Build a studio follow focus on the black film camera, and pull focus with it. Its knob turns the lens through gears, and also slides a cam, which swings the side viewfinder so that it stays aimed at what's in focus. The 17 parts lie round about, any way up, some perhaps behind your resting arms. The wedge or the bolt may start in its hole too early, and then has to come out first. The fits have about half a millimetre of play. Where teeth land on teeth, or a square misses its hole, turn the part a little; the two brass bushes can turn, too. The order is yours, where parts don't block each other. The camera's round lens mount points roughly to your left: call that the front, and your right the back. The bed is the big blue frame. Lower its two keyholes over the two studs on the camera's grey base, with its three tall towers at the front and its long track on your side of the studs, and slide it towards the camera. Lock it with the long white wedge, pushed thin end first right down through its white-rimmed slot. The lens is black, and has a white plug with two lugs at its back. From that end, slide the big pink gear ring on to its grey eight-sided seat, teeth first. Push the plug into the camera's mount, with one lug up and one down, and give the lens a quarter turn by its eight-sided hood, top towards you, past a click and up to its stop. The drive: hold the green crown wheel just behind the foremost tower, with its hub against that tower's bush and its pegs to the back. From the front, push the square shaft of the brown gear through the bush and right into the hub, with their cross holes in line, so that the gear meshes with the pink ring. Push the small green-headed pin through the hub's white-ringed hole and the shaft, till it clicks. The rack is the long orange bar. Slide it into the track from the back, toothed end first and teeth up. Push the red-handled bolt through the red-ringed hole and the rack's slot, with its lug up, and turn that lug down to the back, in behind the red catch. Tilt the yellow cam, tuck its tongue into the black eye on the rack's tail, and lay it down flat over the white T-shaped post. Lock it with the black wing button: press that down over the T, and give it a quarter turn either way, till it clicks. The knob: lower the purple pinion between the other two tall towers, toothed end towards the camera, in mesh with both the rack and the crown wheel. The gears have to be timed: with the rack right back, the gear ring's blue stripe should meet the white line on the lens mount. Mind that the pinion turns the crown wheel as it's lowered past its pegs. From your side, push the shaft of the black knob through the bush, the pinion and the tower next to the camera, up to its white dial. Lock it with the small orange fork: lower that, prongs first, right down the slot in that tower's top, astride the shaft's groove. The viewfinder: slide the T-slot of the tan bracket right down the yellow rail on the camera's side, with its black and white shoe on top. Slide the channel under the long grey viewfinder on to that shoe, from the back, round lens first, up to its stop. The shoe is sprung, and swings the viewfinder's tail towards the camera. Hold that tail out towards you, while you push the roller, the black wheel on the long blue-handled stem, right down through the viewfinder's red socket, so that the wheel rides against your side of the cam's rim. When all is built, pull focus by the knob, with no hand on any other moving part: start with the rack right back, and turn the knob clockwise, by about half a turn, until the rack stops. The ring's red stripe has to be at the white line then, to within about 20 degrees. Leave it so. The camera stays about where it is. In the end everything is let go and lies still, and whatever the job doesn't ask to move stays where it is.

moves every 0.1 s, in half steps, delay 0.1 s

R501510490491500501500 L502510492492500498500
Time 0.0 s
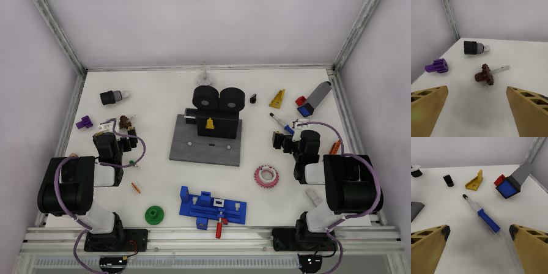C561 R581733384500553585600503498093 L413731385479537591597500523093

R499518479481500500500 L504520483483502499500
R499526472474500500500 L505526478476502499500
R500520471474500500500 L506522477475502497500
R497486478477500498500 L509494480477502498500
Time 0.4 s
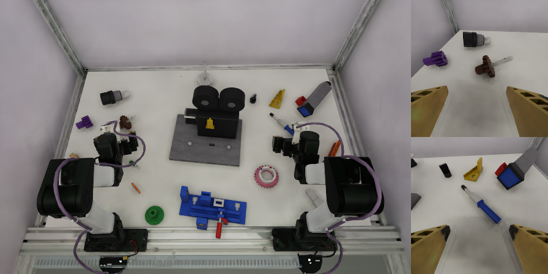C561 R581737380500562579600503497093 L413736381479545587597502523093

R496454483480500499500 L512466485479504497500
R494424487482500498500 L515438490482506495500
R494418483477500498500 L520430490480508494500
R492428469468500499500 L524440478472510494500
